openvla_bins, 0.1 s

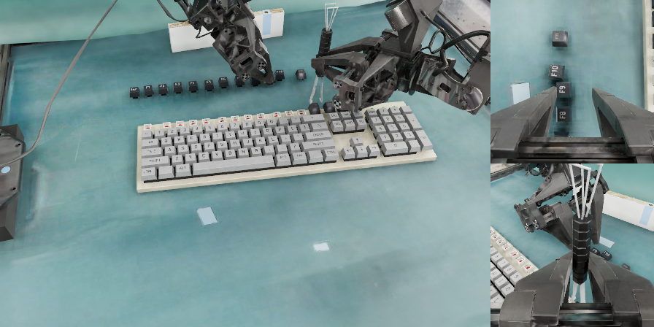R 110 -157 638, -79 -36 50, 61 -58 54, 11. L 38 -159 750, 59 47 65, 17 72 -67, 32. Camera 487, 1 -67 -74

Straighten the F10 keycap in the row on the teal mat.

128 128 128 128 128 128 0 128 127 130 127 127 128 133
